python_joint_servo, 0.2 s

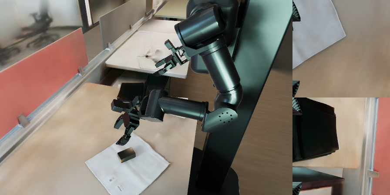R joints 58 -15 -4 -143 -10 25 -1, 271 -230 215, 80 13 -58, 17 -99 2, 105. L joints 28 6 4 -124 44 45 43, 324 277 107, 54 22 -81, 48 -87 8, 95. Camera -15 894 849, 23 -77 -59, -96 -29 0
right.servo_j([1.011, -0.258, -0.064, -2.491, -0.172, 0.429, -0.010])
right.gripper.move(0.105)
left.servo_j([0.482, 0.097, 0.069, -2.162, 0.766, 0.783, 0.744])
left.gripper.move(0.095)

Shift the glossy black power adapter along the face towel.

left.servo_j([0.465, 0.097, 0.100, -2.129, 0.940, 0.802, 0.912])
left.gripper.move(0.096)
